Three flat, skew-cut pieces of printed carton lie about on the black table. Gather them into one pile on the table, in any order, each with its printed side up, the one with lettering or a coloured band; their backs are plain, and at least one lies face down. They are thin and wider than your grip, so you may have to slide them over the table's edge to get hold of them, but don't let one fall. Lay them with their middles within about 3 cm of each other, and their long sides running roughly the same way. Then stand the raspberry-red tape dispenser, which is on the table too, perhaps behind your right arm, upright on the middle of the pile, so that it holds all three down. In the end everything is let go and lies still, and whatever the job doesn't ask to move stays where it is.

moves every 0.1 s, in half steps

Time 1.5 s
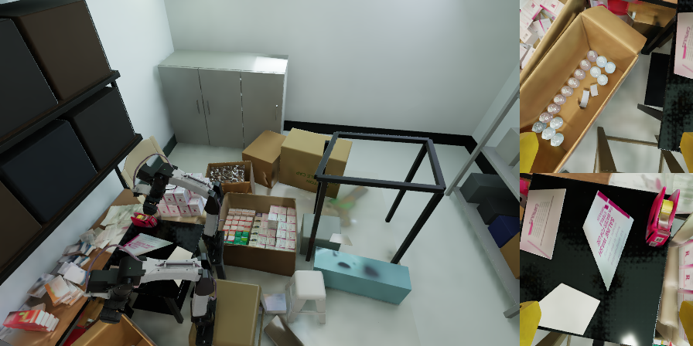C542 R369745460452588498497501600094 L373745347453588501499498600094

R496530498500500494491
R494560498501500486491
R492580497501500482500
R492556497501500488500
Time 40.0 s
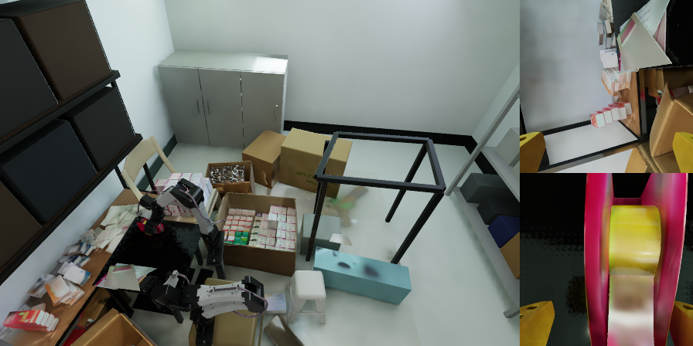C542 R347814479459591500516507599075 L382780377419536545532593483085

R488512529510508477500
R482514529510508475500
R480514529510506477500
R484514529513506479500
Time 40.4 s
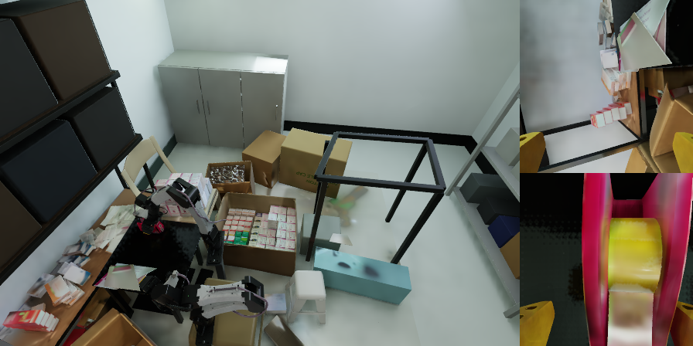C542 R345814479468595498516507598076 L382780377419536545532593483085

R490514529513506483500
R494514526513506489500
R498514526513508491500
R500516526513508489500
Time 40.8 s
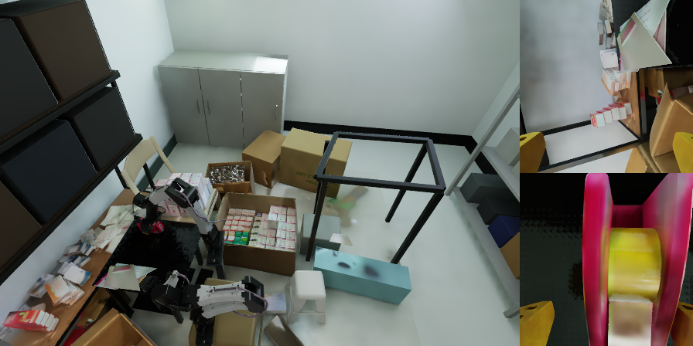C542 R344814480470595498516507598076 L382780377419536545532593483085

R500516526513506489500
R500516526513506491500
R504514522511506491500
R505508518510504493500
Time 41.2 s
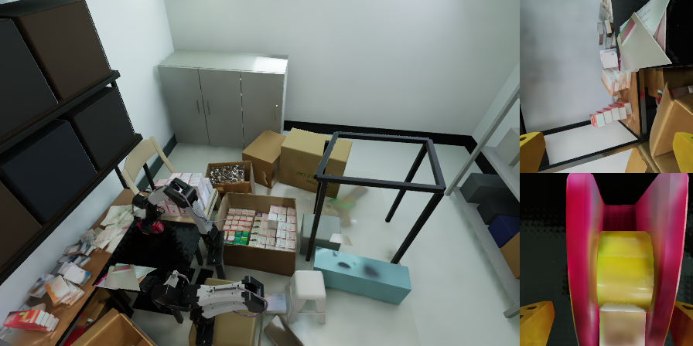C542 R344816481473596501518504598076 L382780377419536545532593483085

R503502514508504495500
R501500508
hold
hold
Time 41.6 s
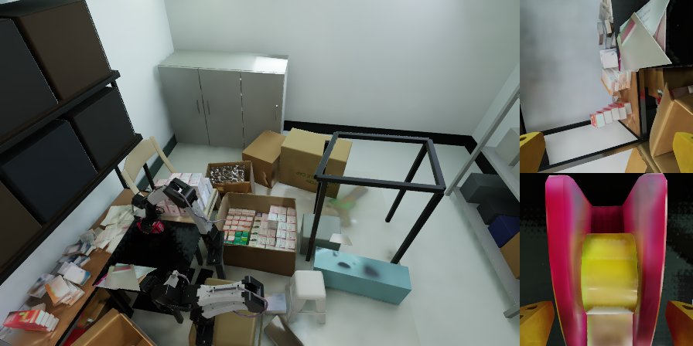C542 R344816483474596505520501598076 L382780377419536545532593483085

hold
hold
hold
R500500498500498502460
R500500498500498500460
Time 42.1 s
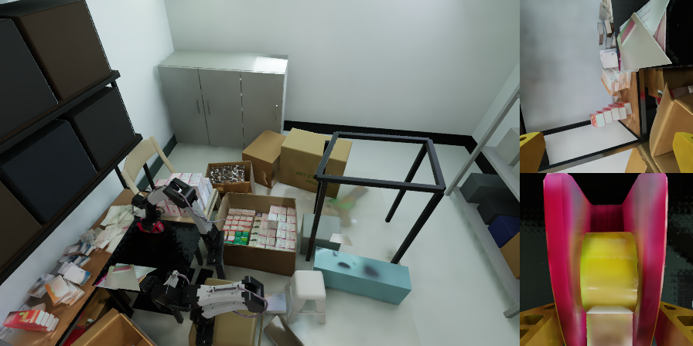C542 R344816483474597505520501598053 L382780377419536545532593483085

R500500498498498500482
R500500500500500500486
R500500500500500500486
R500500500500500500485
R500494500500500502490
R498488500500500504490
R494474502503500508490
R492458503503500514490
R491424493502500506490
R493390482500500500490
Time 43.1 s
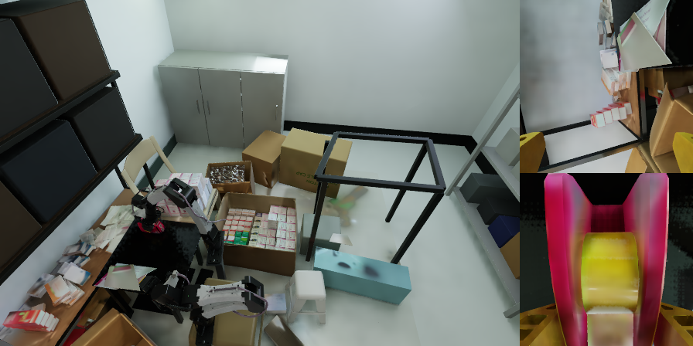C542 R347814481480598503519501598051 L382780377419536545532593483085

R477382462502500506490
R450388449508500522490
R457406453508500524490
R468424444505502520490
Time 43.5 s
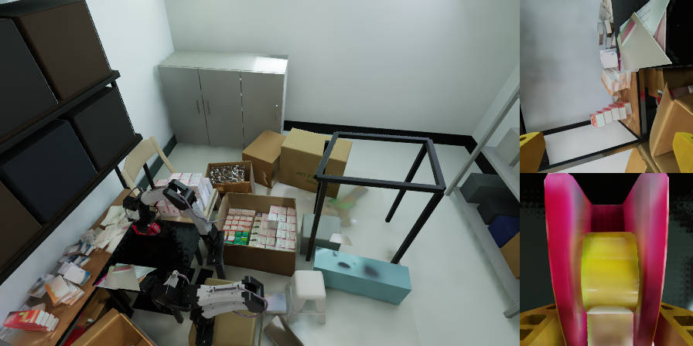C542 R344807471483598501516501599051 L382780377419536545532593483085

R470434440503504520490
R465436430503506520490
R471436452503506520490
R469436454503506520490
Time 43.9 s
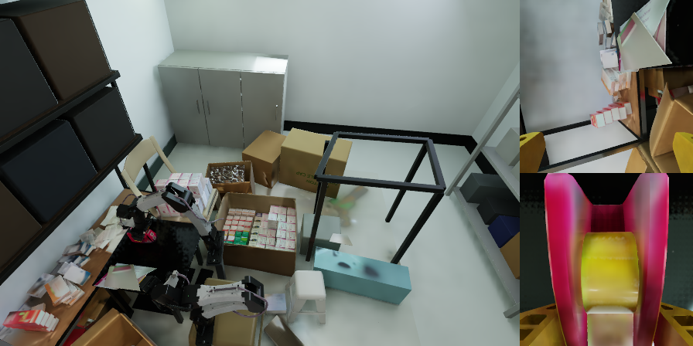C542 R341807460482598501514501599051 L382780377419536545532593483085

R466438450505506520490
R463438434505506520490
R468442450503506518490
R470450450501506516490
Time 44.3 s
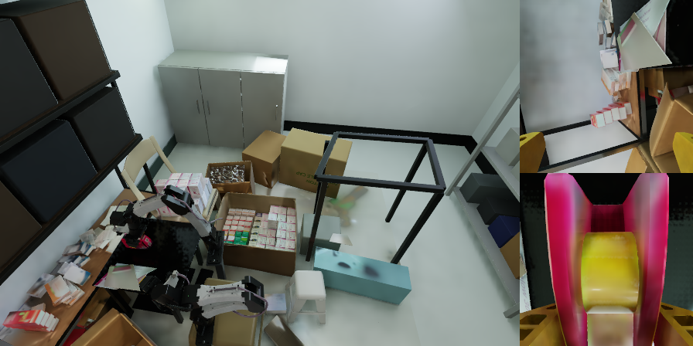C542 R339804449480598502513501599051 L382780377419536545532593483085

R470458448503508514490
R465462436503508514490
R464468420501504512490
R466472420501504510490
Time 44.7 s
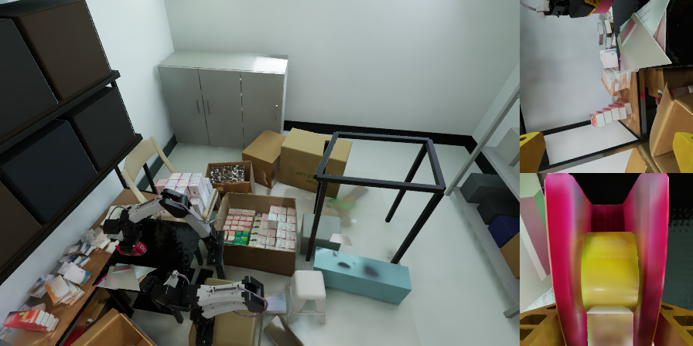C542 R336802436479598502512500599051 L382780377419536545532593483085

R467472424501506510490
R467470430503508512490
R469468434501508514490
R472468438501508512490
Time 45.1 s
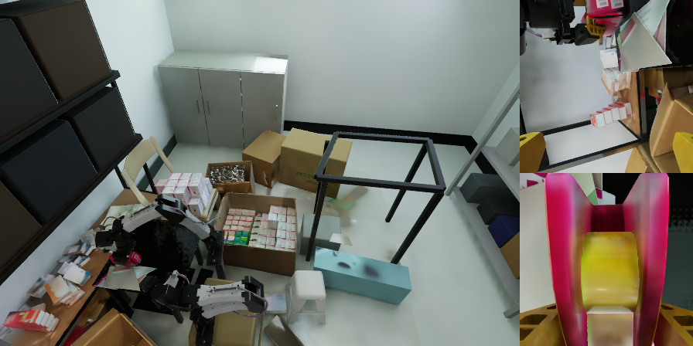C542 R334802423479598502511500599051 L382780377419536545532593483085

R472468438501506512490
R471478434501506512490
R471488430501506512490
R476492438501506512490
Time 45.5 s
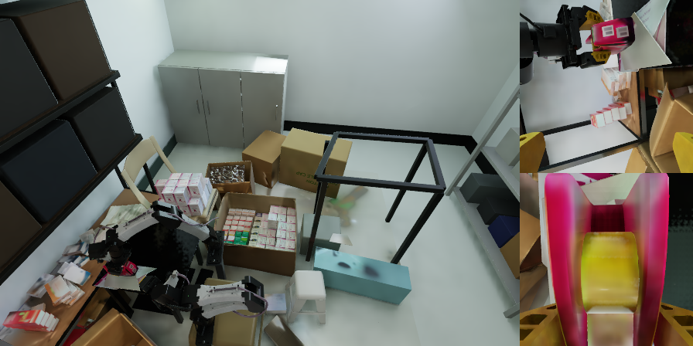C542 R332804410479598502511500599051 L382780377419536545532593483085

R480498465503506512490
R479502491503508512490
R475502510501508514490
R479508518503506512490
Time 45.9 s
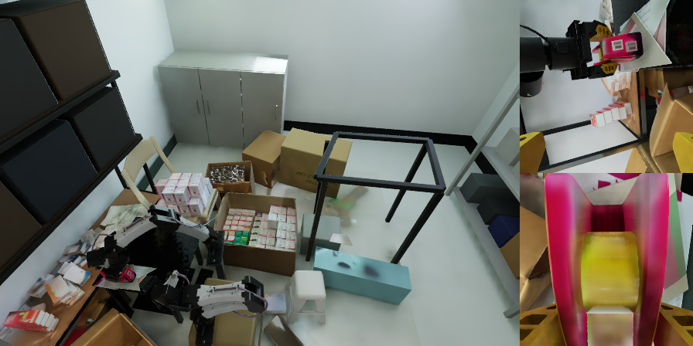C542 R330807405476597501511501599051 L382780377419536545532593483085

R491508519505506508490
R498512522504504504490
R494510525504504506490
R492510525504504506490
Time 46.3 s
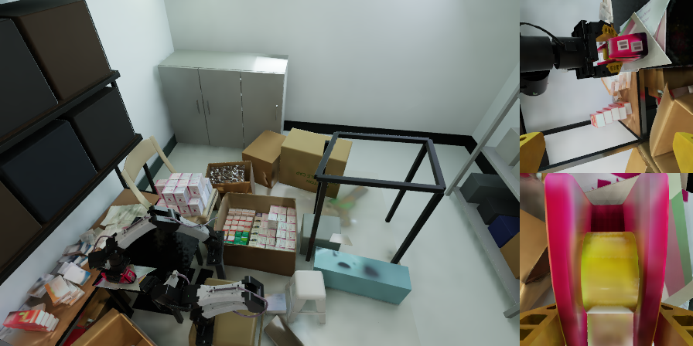C542 R330810406476597502511501599051 L382780377419536545532593483085

R494504525504504504490
R492504525504504504490
R490506527504504506490
R490510529504504506490
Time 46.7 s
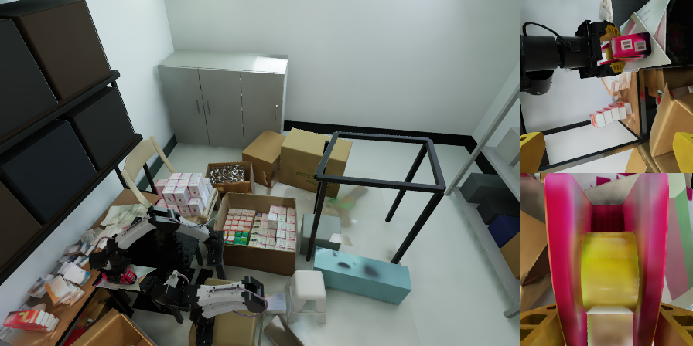C542 R330812406475597501512501599051 L382780377419536545532593483085

R492508531504504504490
R494504530504504504490
R494502530504504502490
R496502528
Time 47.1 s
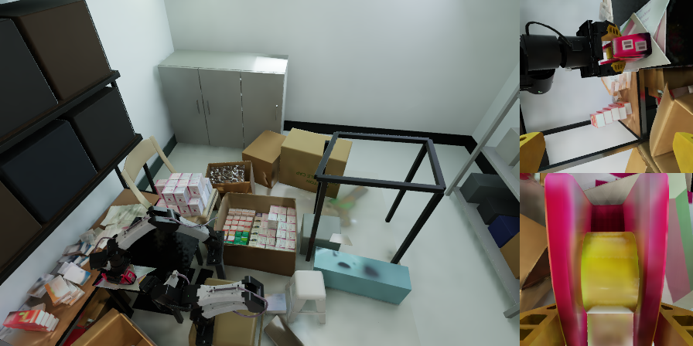C542 R329813406474597501512502599051 L382780377419536545532593483085

R496502528
R496502528
R496502528
R498502526
R502502522
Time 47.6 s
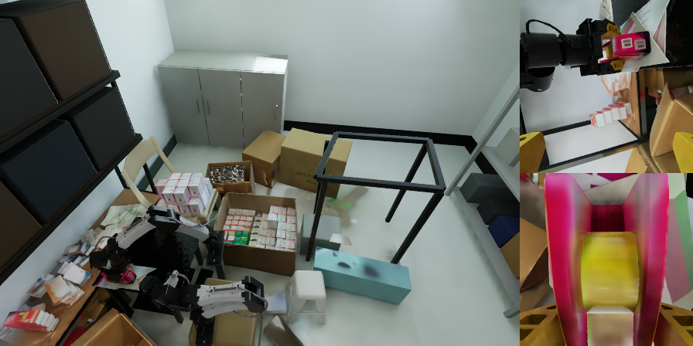C542 R329813407474597501512502599051 L382780377419536545532593483085

R503502518
R503502518
R503502518
R503502514
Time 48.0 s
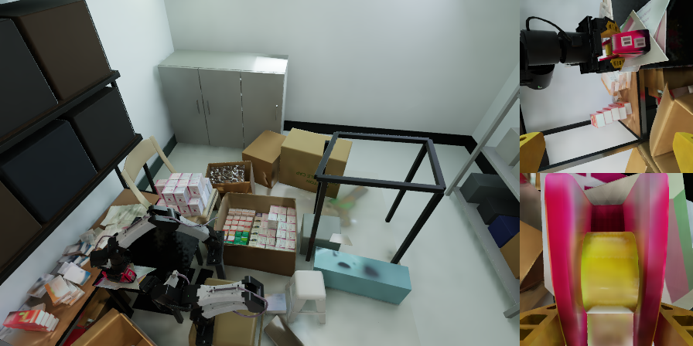C542 R329813408474596502513502599051 L382780377419536545532593483085

R503500508
R502500504
hold
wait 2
R502500502502500500535
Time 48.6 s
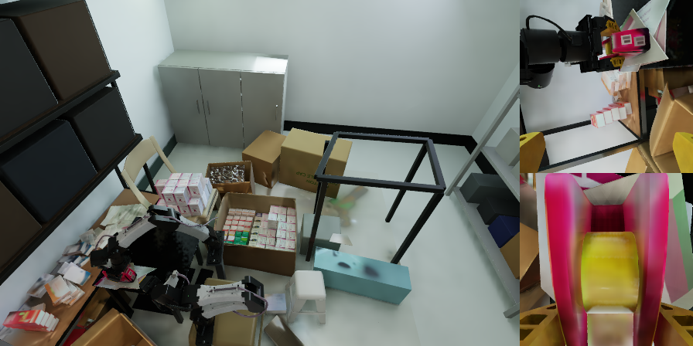C542 R329813409474596503513500599057 L382780377419536545532593483085

R500500502502500500535
R500498496500500500522
R497492480492498503500
R498494474490496501500
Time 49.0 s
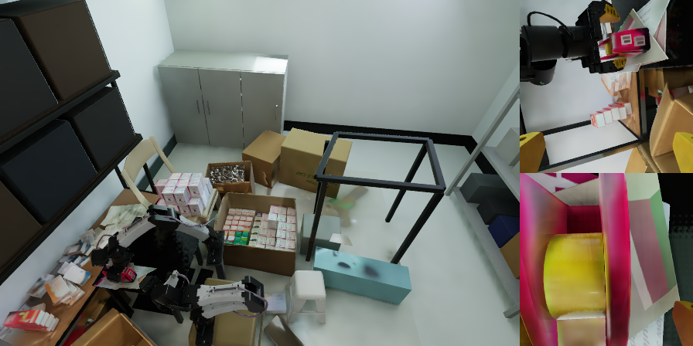C542 R329814413474596508515496599085 L382780377419536545532593483085

R498494474492496501500
R498490476490496503500
R495486482492498503500
R493476484492498507500
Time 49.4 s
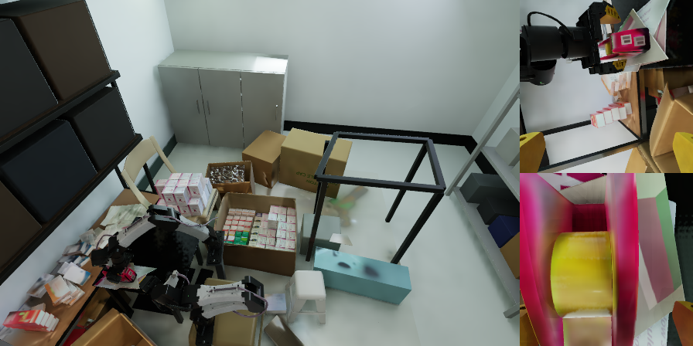C542 R329814412475597506515498599085 L382780377419536545532593483085

R491466487493498509500
R493432488494498504500
R495396490496498502500
R483366487494498506500
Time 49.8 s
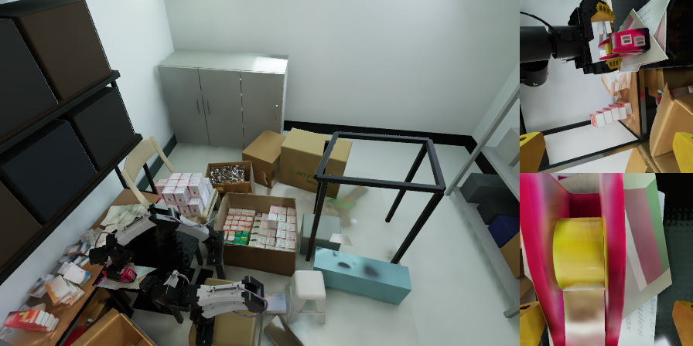C542 R331807412480598507514496599085 L382780377419536545532593483085

R475356484493500513500
R479396485493500515500
R483442487493500513500
R493474492494500506500
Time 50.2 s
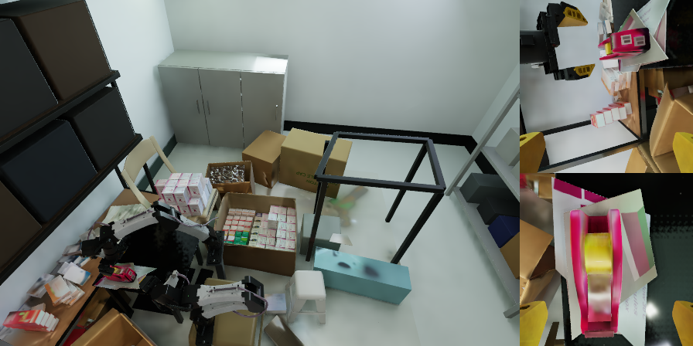C542 R328794411476597506514498599085 L382780377419536545532593483085

R495480492496500504500
R495480492496500504500
R495480492496500504500
R495482492496500504500
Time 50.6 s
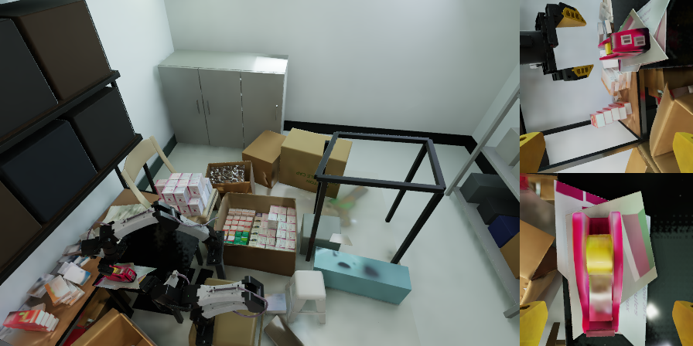C542 R328793411475597505514498599085 L382780377419536545532593483085

R498486494
R500490494
R500492496
R500492496
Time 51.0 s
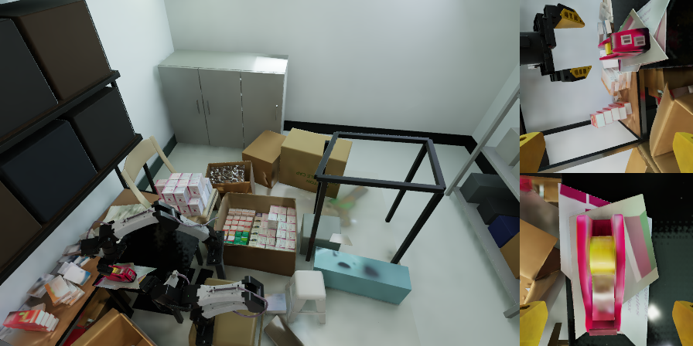C542 R328792411474597504514499599085 L382780377419536545532593483085

R500494498
R500496498
hold
hold
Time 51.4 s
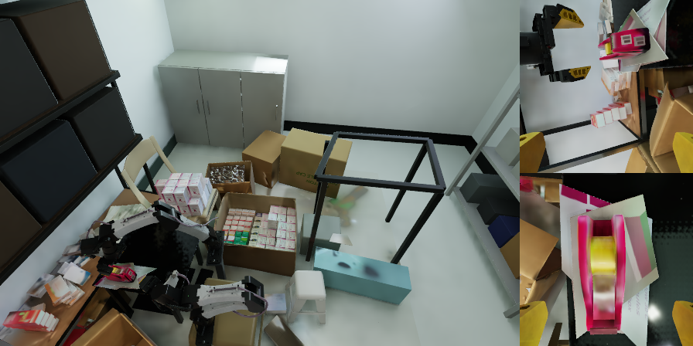C542 R327792411474596504514499599085 L382780377419536545532593483085

hold
hold
hold
hold
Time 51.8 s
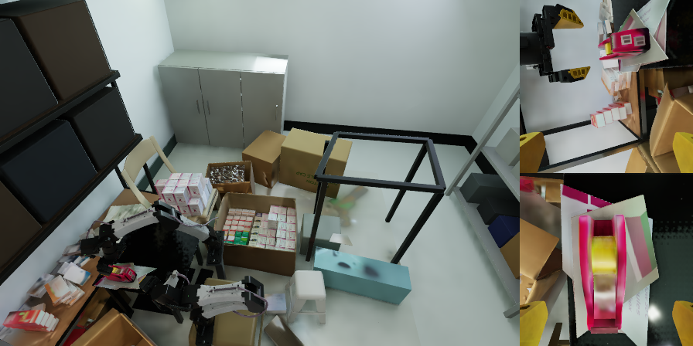C542 R328792410474596504514499599085 L382780377419536545532593483085

hold
hold
hold
hold
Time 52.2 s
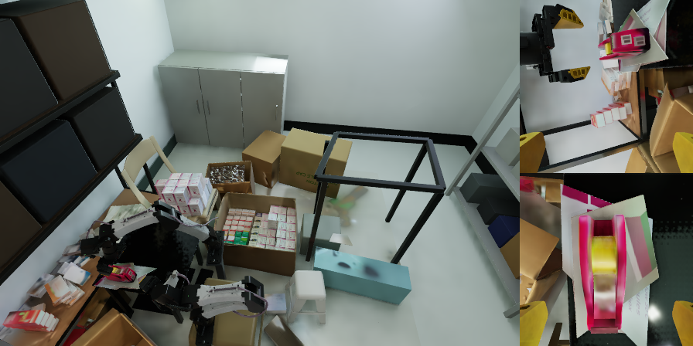C542 R328792410474596504514499599085 L382780377419536545532593483085

hold
hold
hold
hold
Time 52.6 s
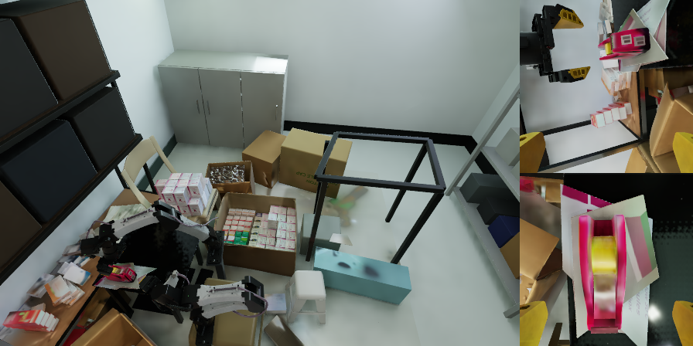C542 R328792410474596504514499599085 L382780377419536545532593483085

done
